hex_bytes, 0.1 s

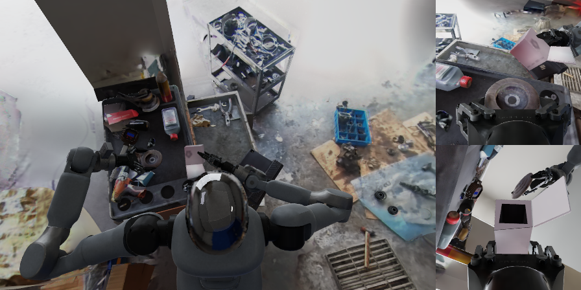R -93 1053 510, -88 -24 42, -4 -83 -55, 54. L -304 1051 474, 71 63 31, 45 -8 -89, 98. Camera 1198, -1 89 46, 100 1 0

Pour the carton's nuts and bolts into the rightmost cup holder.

7827A27FA8427A68CA9D28008008008008008002D3
